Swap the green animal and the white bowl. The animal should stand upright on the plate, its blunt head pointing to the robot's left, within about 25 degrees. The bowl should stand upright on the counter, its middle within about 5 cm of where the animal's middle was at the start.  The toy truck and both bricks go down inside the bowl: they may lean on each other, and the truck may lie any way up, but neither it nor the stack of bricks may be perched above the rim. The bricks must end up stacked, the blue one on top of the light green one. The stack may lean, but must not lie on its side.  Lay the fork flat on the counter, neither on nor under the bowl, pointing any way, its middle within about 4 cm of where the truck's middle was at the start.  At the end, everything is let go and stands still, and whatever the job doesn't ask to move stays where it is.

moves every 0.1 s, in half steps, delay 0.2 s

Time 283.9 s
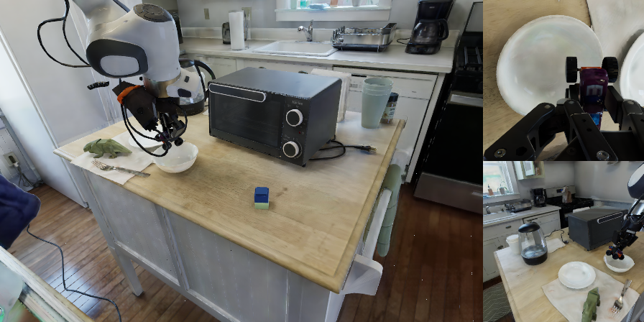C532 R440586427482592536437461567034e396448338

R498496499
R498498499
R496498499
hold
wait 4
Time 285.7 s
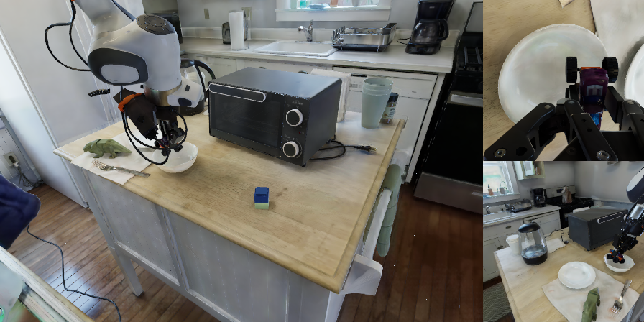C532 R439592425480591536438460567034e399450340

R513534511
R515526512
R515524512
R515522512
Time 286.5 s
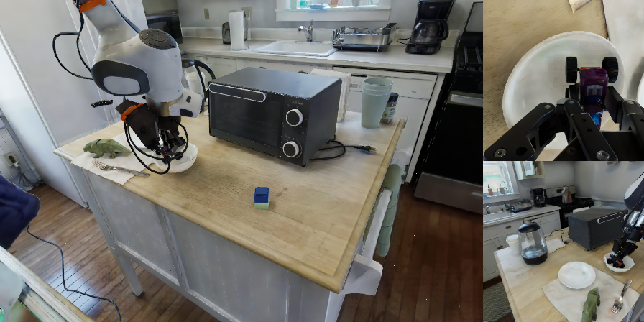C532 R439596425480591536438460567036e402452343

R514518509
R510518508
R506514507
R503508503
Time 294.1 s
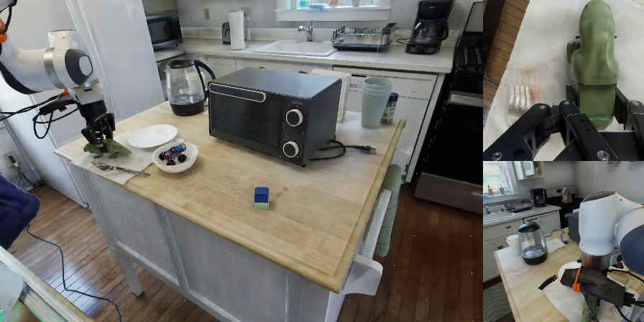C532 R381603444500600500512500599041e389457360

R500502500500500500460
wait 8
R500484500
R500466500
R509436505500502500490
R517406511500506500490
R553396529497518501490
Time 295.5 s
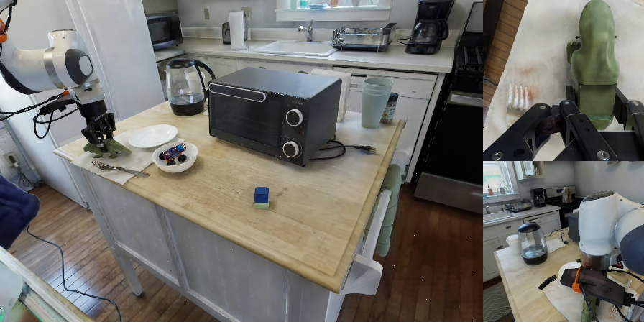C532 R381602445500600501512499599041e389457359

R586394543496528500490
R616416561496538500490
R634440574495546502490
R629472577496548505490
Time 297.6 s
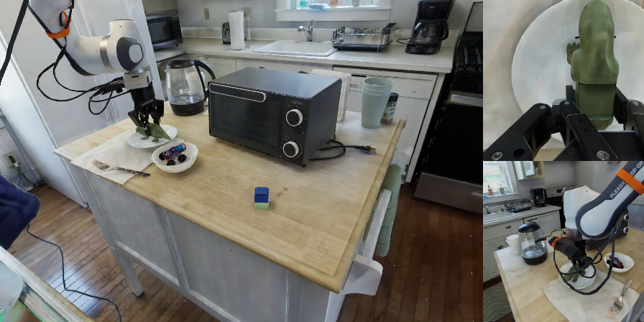C532 R414601465501600500551500586041e398467369

R497492503499500502529
R498494499499500502522
R497496497499500502513
R498498495
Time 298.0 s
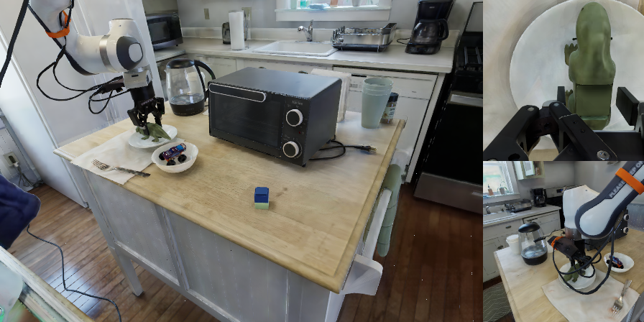C532 R414600466501600500550499586061e398467369

R498498495
R498498495
R498498495
R498498495
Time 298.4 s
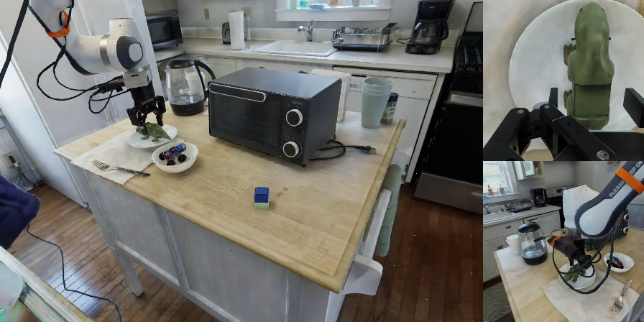C532 R414600466501600501551499586070e398467369

R498498495
R498498495
R500498496
R500498496
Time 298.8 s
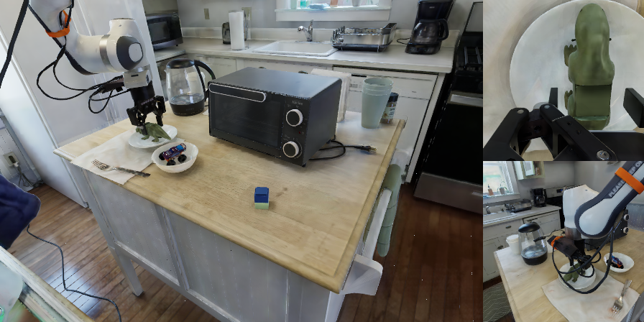C532 R413600466501600500551499586070e398467369

R501498496
hold
hold
hold
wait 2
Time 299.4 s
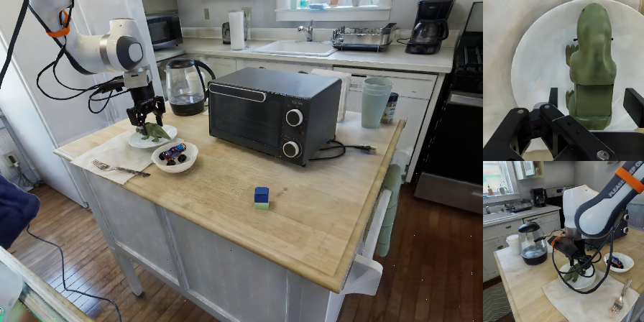C532 R413600466500600500551500586070e398467369

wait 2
R499480497
R499462497
R497432490
R494408483500498500500
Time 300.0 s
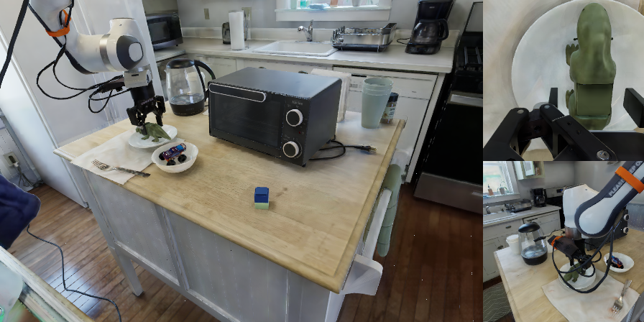C532 R413599466500600500550500586070e398466368

R480410441501494498475
R466422402501490498475
R453446358501486498479
R446464332501482498488
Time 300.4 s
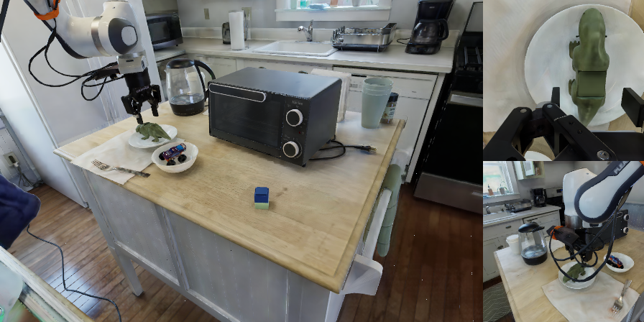C532 R411586462500600500548500588057e394459360

R443482322503482497500
R445494323505482498500
R452508343508484497500
R462514364508486497500
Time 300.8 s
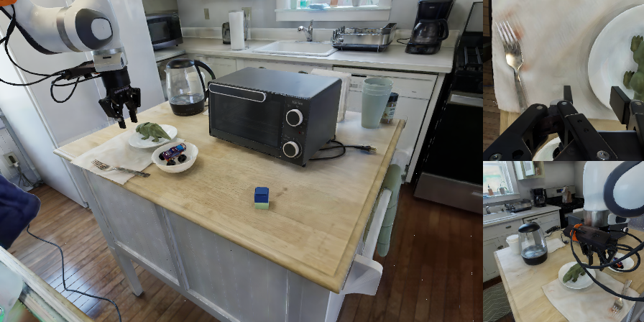C532 R402583438498600497540504592045e387450346

R478524411508490495500
R491530452508494495500
R499522487510498497500
R503512508510498497500
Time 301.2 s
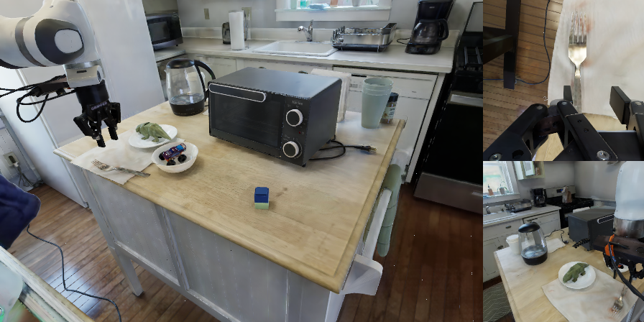C532 R396587419499600496535504594045e380445335

R506502517507498498500
R507498522507498498500
R507498522507498498500
R507498522507500498500
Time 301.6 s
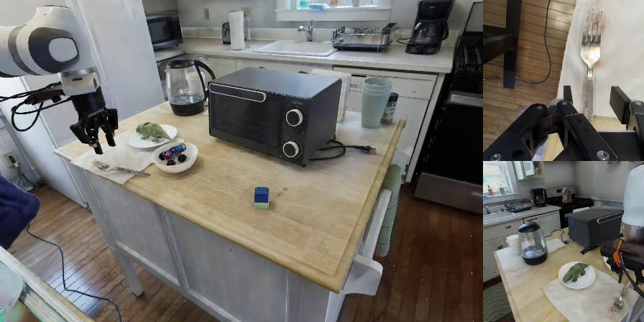C532 R395589417499600497534503594045e379445334

R506498519505500498500
R504500512
R503502510
R502502505
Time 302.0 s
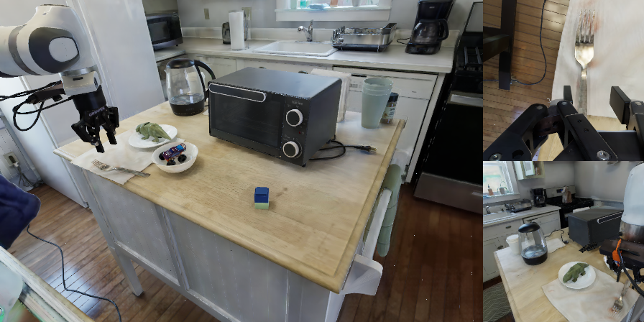C532 R396589419500600500534500594045e379445334

R500502504
R500504504
R500504504
hold
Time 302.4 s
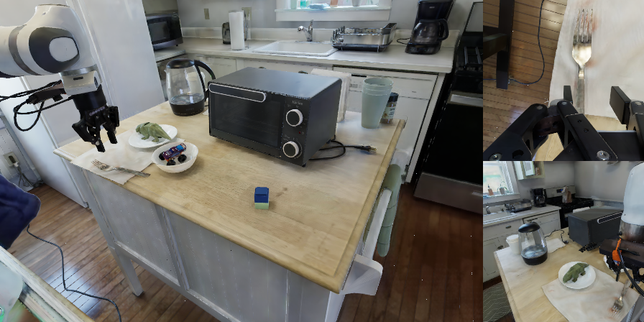C532 R396589420500600500533500594045e380445334

hold
hold
hold
hold
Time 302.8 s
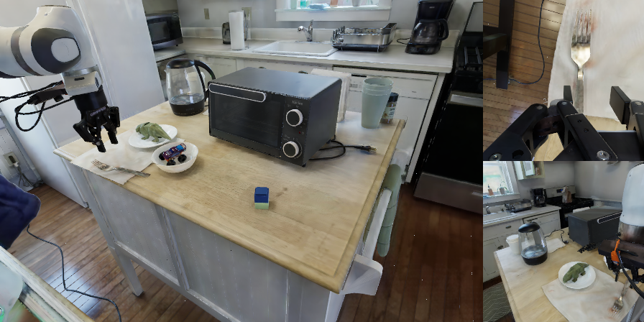C532 R396589420500600500534500594045e380445335

hold
hold
R509508493
R519520490
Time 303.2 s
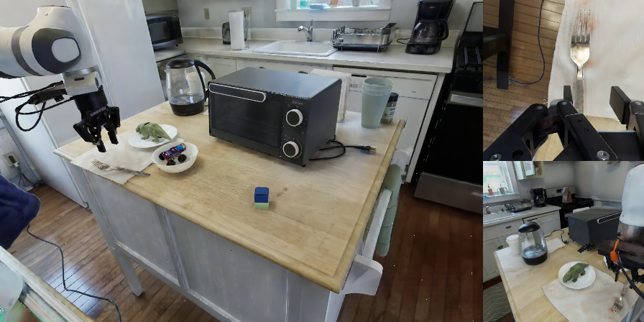C532 R396589420500600500534500594045e381445336

R529546485500498500500
R537570482
R526584482
R514588486
R503574493
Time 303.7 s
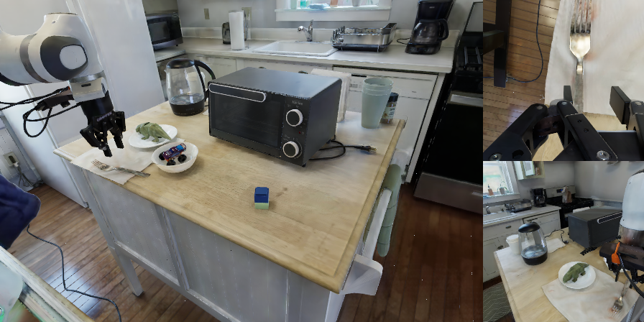C532 R401594419501600500533499594045e383446339

R498560495
R498540499
R499526504
R499514504
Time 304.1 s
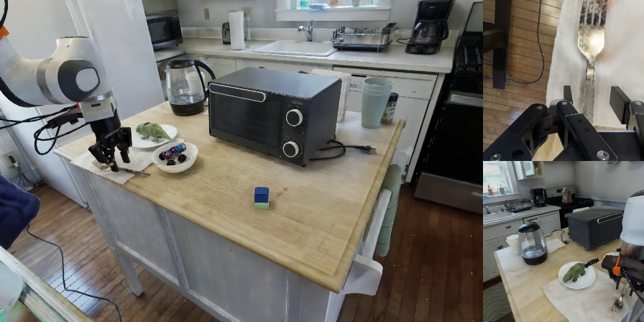C532 R402606417500600500533500594045e390450347

R499506504
R497502503
hold
R497500501500498500460
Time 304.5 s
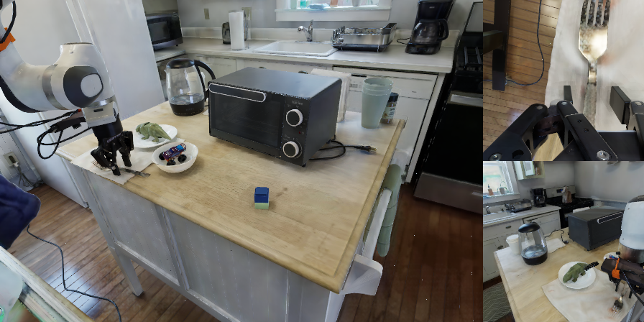C532 R402608418500600500534500594045e391451349

R497500501500498500460
R498500499500498500460
R498500499500500500468
R500500500500500500477
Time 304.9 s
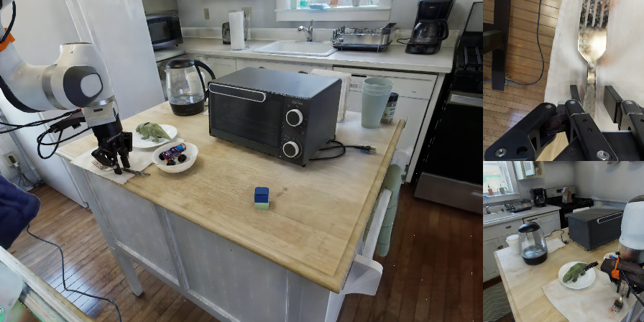C532 R402608418500600500533500594023e391451349

R500500500500500500487
R500500500500500500489
R500500500502500501489
R500500500502500501489
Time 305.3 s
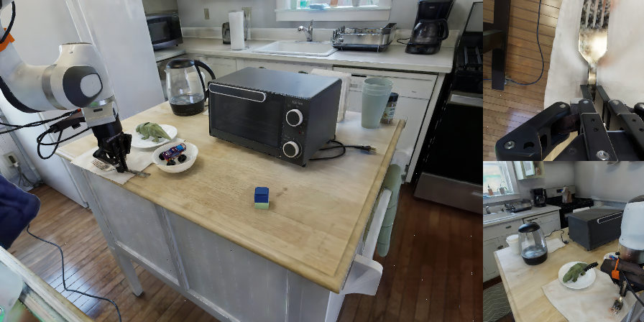C532 R402608418500600500533500594011e391451349

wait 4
R500500496
R500500496
R500500496
R500500496
R500500496
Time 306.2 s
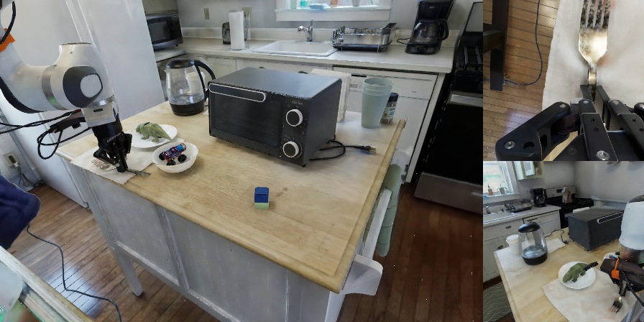C532 R402608418500600501533499594011e391452349

R500500496
R500500496
R500500496
R500500496
R500500496
R500500496
R500500496
R500500496
hold
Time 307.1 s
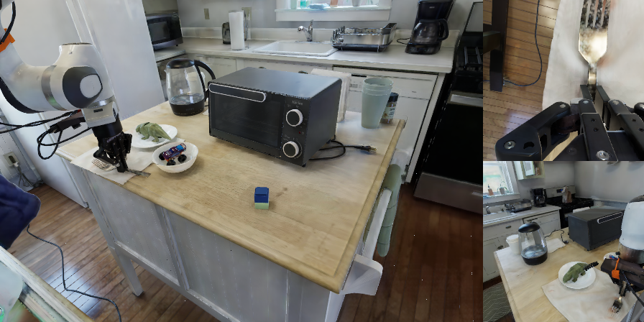C532 R402608418500600501533499594011e391451349

hold
R494484498
R490468498
R484438498
R482410502
R511394498
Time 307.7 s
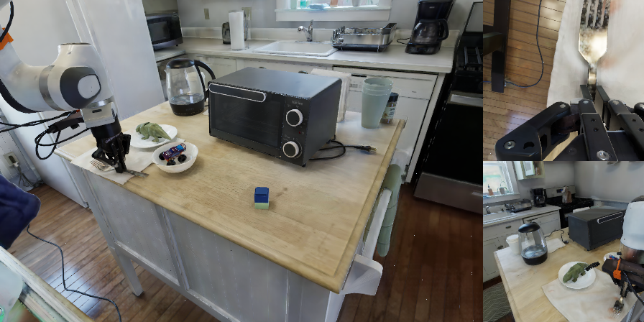C532 R400607417499600501533500594011e390451348

R543390493502502494490
R594412484502504494490
R631436477502506494490
R653456474504508495490
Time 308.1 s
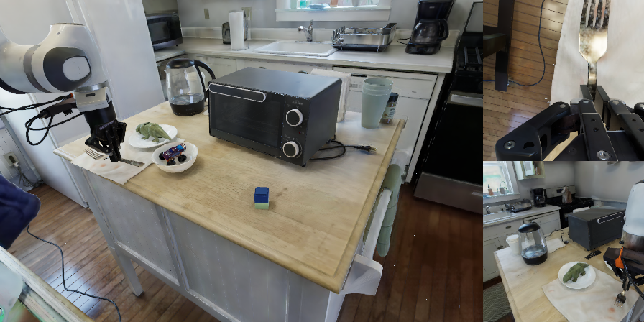C532 R403594416499600501534499594011e385446338

R663468476503508497490
R663474480503508499490
R664476489504508500490
R664482496504508500490
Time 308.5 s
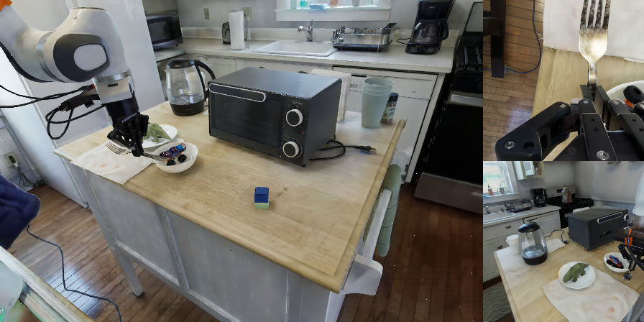C532 R424590410501600503538497593011e385445333

R665490498503508499490
R669498500502508501490
R672506498502508501490
R675512500502506501490
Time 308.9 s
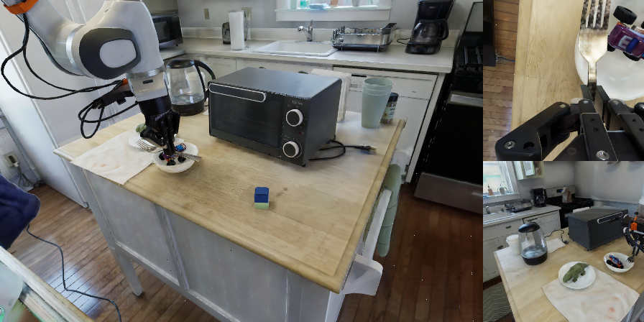C532 R450588405504600506542493590011e392446333

R676516498502506501490
R673518499502506501490
R673520501502508501490
R647538506501506503490
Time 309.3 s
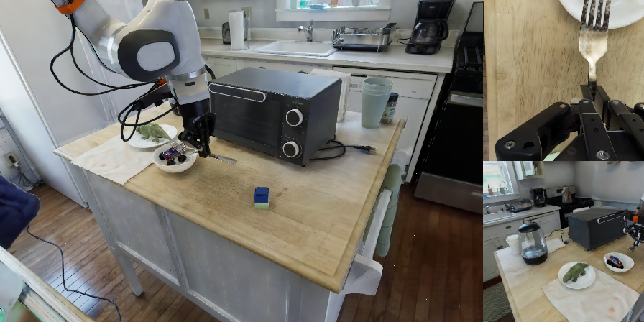C532 R475589400505600508546491588011e403450337

R623558514
R581572522
R551580528
R533570532
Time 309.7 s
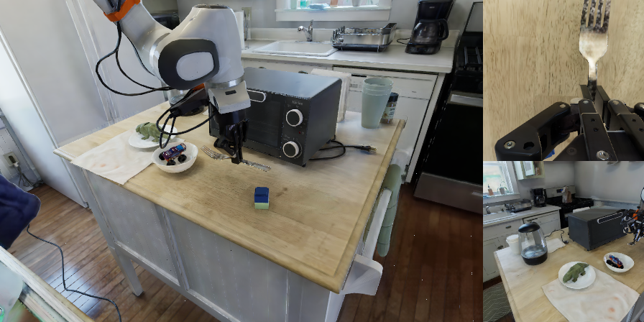C532 R492595398504600509549490587011e413457341

R529556530
R527538530
R525524529
R524514528
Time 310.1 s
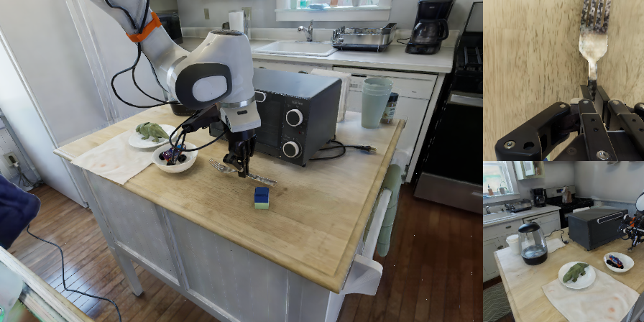C532 R493605398502600508549492587011e420462344

R522508527
R520506527
R518506526
R518504526501500496519
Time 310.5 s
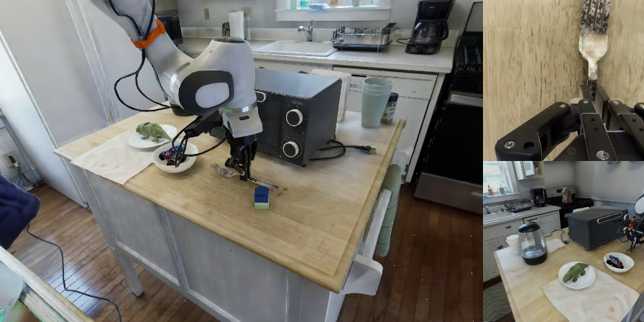C532 R494607399502600508549492587011e421464345

R519502524501500496519
R519500524501500496518
R519500524501500496510
R519502524
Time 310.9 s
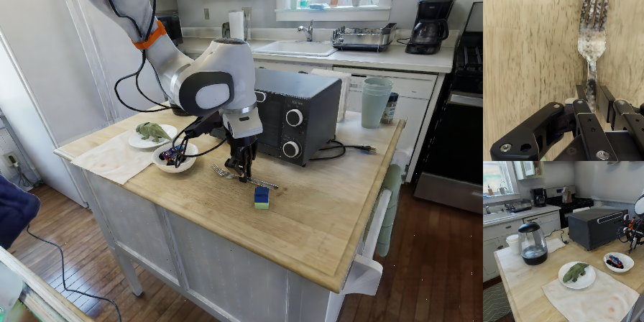C532 R494608399502600508549492587024e421464346

R516502521
R510504512
R507504505
R504502500
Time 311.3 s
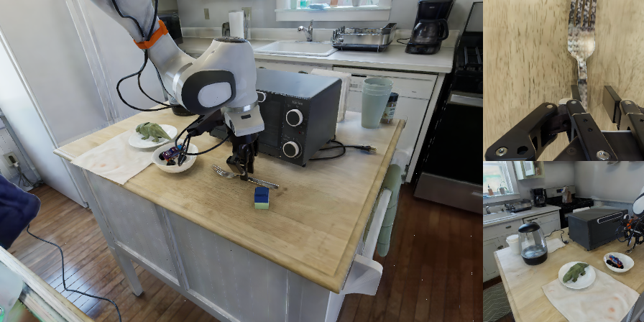C532 R496607402504600509548491587030e422465347

hold
hold
R499498497
R496498499
